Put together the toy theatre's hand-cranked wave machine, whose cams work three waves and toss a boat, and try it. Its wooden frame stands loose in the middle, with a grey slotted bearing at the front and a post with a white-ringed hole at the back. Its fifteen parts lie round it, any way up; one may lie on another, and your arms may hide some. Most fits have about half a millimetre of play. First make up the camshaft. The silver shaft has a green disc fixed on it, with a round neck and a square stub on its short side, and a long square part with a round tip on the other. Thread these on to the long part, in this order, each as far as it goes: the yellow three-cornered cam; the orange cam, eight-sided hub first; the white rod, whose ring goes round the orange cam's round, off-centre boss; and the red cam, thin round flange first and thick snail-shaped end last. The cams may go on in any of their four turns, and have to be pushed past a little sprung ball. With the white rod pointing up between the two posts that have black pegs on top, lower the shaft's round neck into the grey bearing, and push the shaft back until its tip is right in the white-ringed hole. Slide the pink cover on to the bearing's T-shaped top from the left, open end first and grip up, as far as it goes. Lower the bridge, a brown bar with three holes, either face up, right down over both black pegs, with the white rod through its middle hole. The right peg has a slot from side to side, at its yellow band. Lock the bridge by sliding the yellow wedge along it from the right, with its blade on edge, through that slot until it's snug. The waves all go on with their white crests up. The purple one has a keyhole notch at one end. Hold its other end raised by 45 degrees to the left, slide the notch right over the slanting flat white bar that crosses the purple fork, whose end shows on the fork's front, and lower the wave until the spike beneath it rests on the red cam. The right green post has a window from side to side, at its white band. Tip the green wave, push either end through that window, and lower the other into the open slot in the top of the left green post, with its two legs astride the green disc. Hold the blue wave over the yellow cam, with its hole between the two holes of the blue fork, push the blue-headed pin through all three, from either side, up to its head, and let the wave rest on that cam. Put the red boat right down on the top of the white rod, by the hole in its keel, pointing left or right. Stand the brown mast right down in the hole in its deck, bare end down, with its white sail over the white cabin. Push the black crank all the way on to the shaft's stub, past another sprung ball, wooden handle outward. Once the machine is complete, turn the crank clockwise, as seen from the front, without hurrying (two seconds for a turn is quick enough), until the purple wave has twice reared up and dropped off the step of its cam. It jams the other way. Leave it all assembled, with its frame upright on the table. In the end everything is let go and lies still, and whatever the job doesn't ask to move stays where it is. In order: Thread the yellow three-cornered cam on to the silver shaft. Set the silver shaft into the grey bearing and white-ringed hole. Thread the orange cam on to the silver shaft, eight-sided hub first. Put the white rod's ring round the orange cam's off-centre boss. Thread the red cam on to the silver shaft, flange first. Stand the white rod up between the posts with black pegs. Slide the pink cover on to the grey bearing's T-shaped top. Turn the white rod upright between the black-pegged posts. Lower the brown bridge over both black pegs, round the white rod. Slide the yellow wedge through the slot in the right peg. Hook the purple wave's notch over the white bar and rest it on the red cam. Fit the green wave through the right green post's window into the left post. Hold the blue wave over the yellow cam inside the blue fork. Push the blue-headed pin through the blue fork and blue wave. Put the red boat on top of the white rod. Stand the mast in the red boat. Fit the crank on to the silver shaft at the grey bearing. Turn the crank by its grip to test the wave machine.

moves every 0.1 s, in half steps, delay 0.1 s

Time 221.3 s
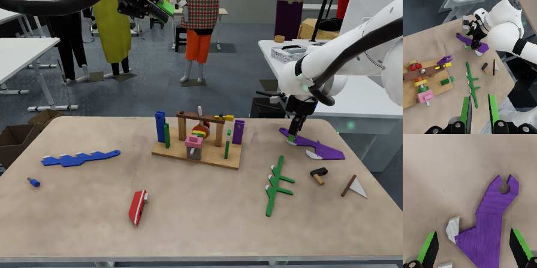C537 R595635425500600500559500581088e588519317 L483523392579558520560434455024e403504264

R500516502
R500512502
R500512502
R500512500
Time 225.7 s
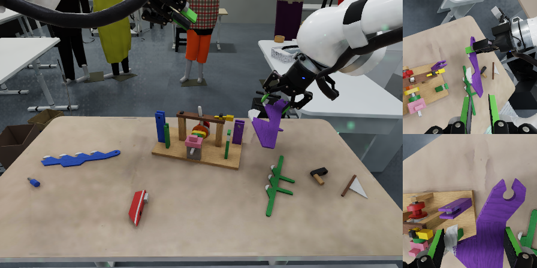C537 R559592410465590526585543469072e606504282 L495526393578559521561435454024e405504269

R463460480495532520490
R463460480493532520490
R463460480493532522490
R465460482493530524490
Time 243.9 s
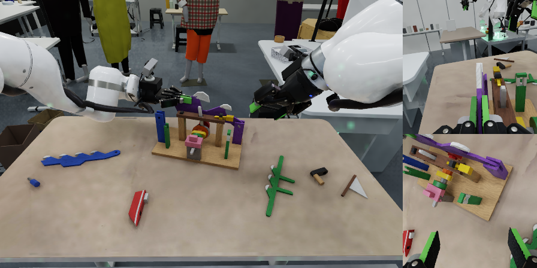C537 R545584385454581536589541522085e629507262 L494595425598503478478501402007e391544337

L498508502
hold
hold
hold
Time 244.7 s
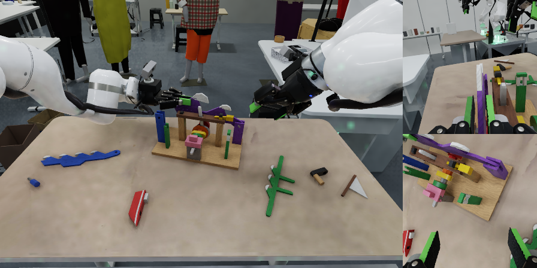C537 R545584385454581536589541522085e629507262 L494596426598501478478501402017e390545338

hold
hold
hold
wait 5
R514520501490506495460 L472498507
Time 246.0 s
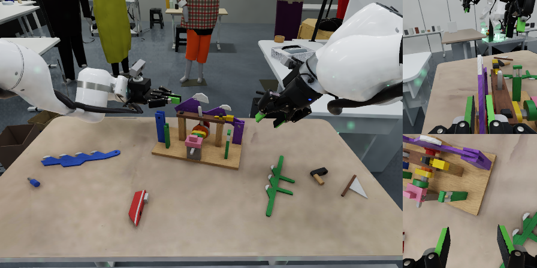C537 R550593386462588528592537508052e623505265 L480596429598502479479501402016e386546337

R520522503490508491475 L462498508
R524530505487512489485 L460484492494502508500
R536544506481518487495 L457472478485502515500
R532538508487514489500 L461470480491500514500
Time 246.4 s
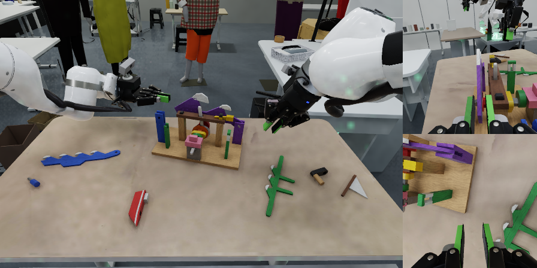C537 R557600386472594521595530494026e618504268 L471594429597506478478494403016e383543335

R526534507489514489500 L484468465487498515508
R532540502483520487500 L510470452479498521508
R532536506485514487500 L510470462487498519505
R525534511489514487500 L506464464487498519500
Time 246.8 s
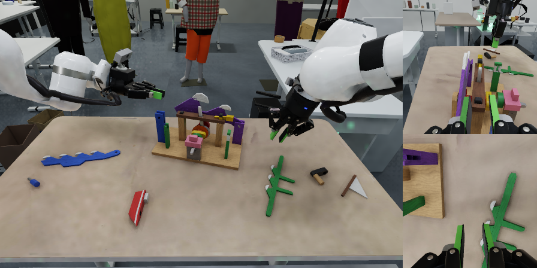C537 R562609388481597514596521481026e612503274 L470586421596517478481482403025e384532327

R532538504485520485500 L508474456477496521500
R534536504487514485500 L512478465485498517500
R526536509489514485500 L514466461487496519500
R532540506487520483500 L516470457479494523500
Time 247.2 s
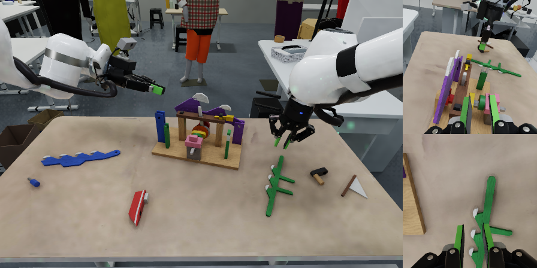C537 R567615389490599507595512470026e606503281 L472581415594525477485469406025e388523319

R532534504489514487500 L512478465487496517500
R514536507494506492500 L514470463489494519500
R504538500496506496500 L514472457479492523500
R508536498496506496500 L512478465487494517500
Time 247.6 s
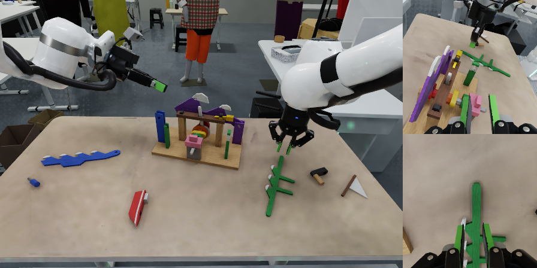C537 R571623389498600501592502461026e602504286 L474576407590536477495456410025e393516310

R504516504 L516468463489494519500
R500494502 L514474459481490523500
R502492498 L514476467487494517500
L516466461489492517500
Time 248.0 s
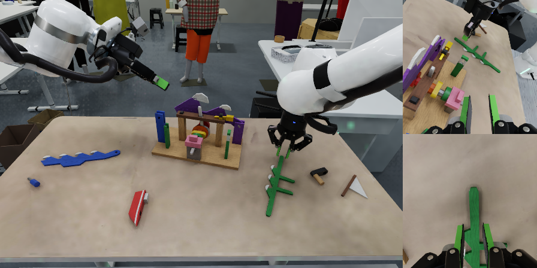C537 R572626389499600500591501460026e600505289 L478569399585547477507447416025e397511301

L514472457481488521500
L512476465487492517500
L514472465491492518500
L508484470487490515500
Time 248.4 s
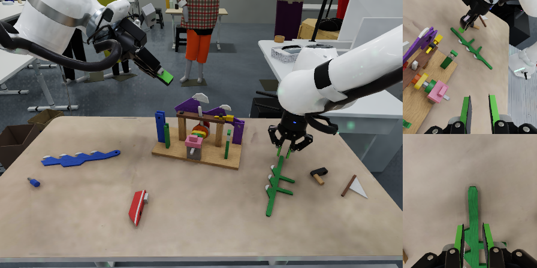C537 R572626389499600500591501460026e600505289 L481563391580556478520441422025e402507291

L512478469489492517500
L511480475493494512500
L507490482495496510500
L503494486494496508500
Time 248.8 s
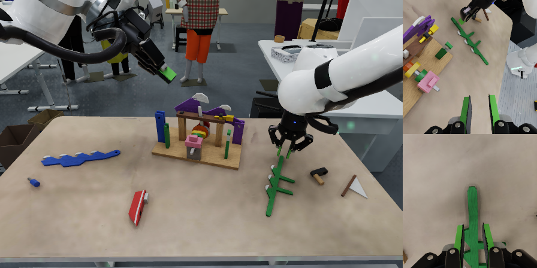C537 R572626389499600500591501460026e600505289 L483559386575562478530438427025e404506286

L505488482496496508500
L505486484496496506500
L505494486496496506500
L505496488496498506500
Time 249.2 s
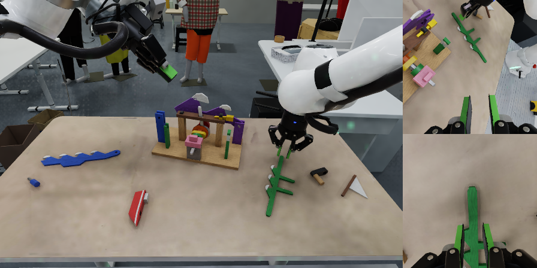C537 R572626389499600500591501460026e600505289 L484556383573565479536438430025e405505283

L505494488498498506500
L503492488498498506500
L502496492
hold
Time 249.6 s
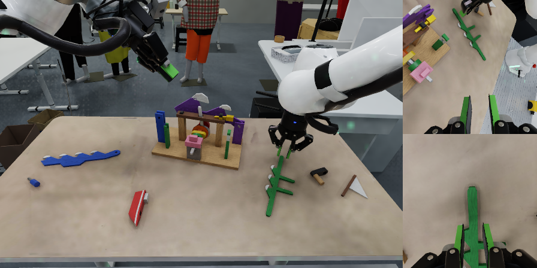C537 R572626389499600500591501460026e600505289 L484555381570568479539438432025e406505281

hold
hold
R498518500
R498532500
R498536502
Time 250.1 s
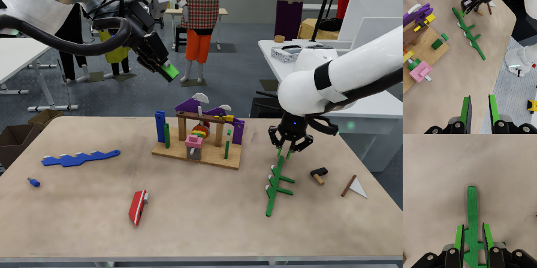C537 R572629389500600500591500459026e600505289 L484555381570568479539438432025e406505281

R498528504
R498520504
R498520502
R498520504
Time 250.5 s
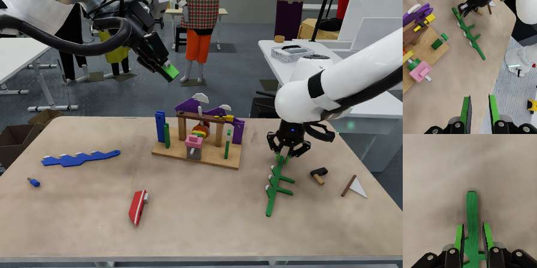C537 R572634389500600500591500459026e598506292 L484555381570568479539438432025e406505281

R498516504
R500514504
R500514502
R498514502
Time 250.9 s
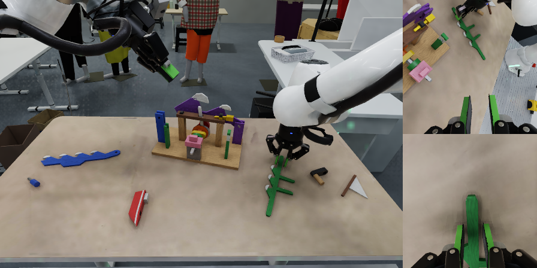C537 R572636389500600500591500459026e596506293 L484555381570568478539438432025e406505281

R498510502
R498506504
R498502504502500500474
R498502504502500500474
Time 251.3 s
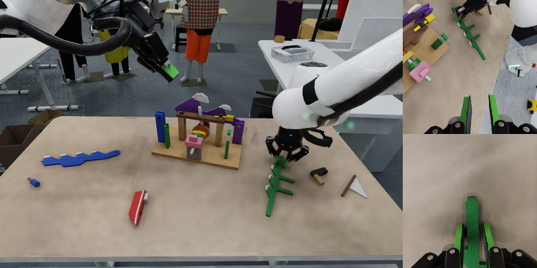C537 R572637389500600500591500460025e596507294 L484555381570568478539438432025e406505281

R500502502500500500476
R500502500500500500486
R500502502500500500487
R500502502500500500487
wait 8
R500476500 L513504479
R500450500 L526506457
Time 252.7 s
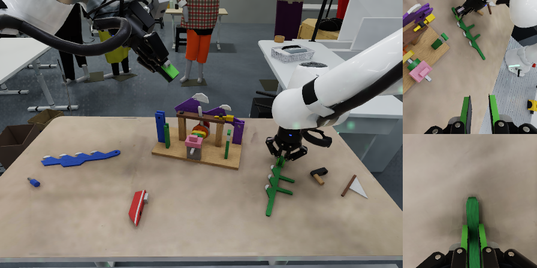C537 R572637389499600501591501460013e597506292 L485555380570568478539438432025e407505280

R486428495506502502490 L534514456
R473428489512506507490 L531522474
R465444486514506509490 L527526487
R461452488516508509490 L516514495
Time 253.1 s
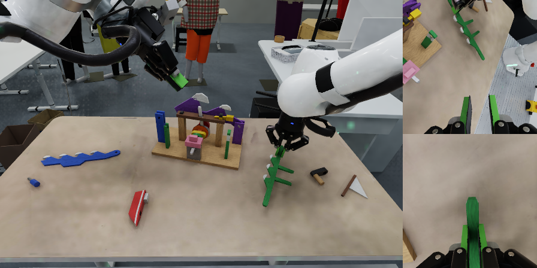C537 R567623389495600507590507457013e602504284 L491559373570568478539438433025e409504275

R456450492517508511490 L506500498
R451450485517508511490 L498496502
R453452486515508511490
R453450488515508511490
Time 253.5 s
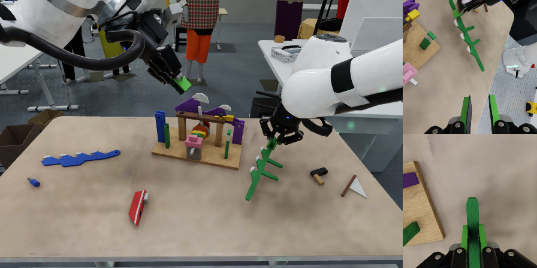C537 R558614387489598518587518454013e607503277 L492560373570568478539438432025e409505275

R452452490515508511490
R453452486515508511490
R453450488515508511490
R453450488515508511490
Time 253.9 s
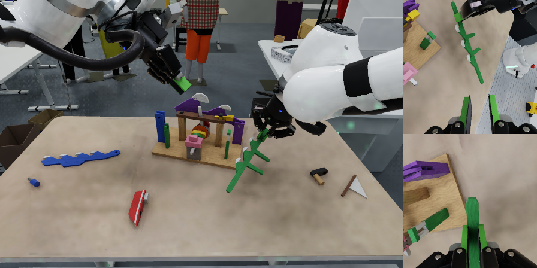C537 R546603386481593530581532452013e611503269 L492559373570568478539438432025e409504275

R455450488515508513490
R454450490517508513490
R454452490515506513490
R455452488515508513490
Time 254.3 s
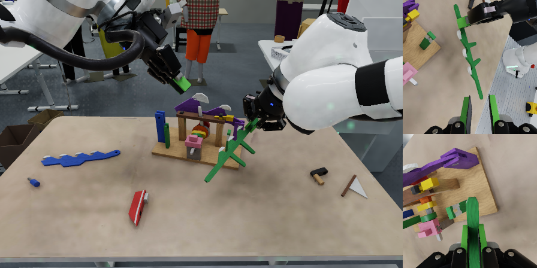C537 R536593384474587542575545452013e613504263 L492559373570568478539438432025e409504275

R454450490515508513490
R457450488515506513490
R457452488513506513490
R456450490515508513490
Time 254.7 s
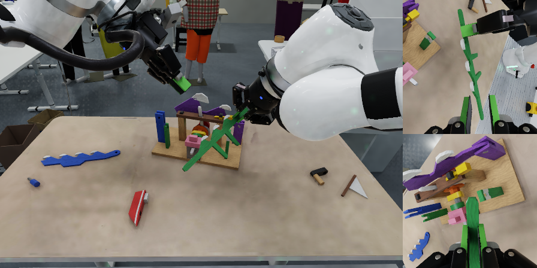C537 R527584382469581550569556453013e613504259 L492559373570568478539438432025e409504275

R453450488515508513490
R456452490515506513490
R464458492513506513490
R470464492509506510490
